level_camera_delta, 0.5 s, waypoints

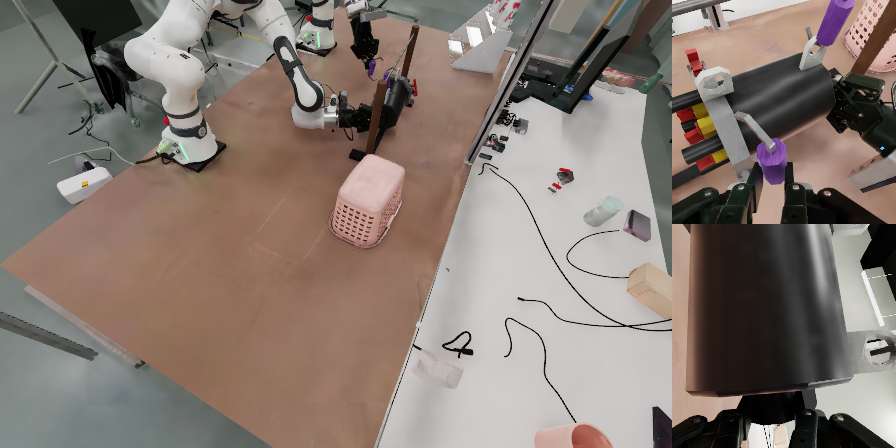R 222 746 1055, 100 -5 -3, -5 -99 -16, 37. L 173 631 1247, 32 80 -51, -79 -7 -61, 21. Camera 871, 5 81 58, 100 -6 0

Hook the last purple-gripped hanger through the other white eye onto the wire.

R500500500500500500463 L546470488488523475479
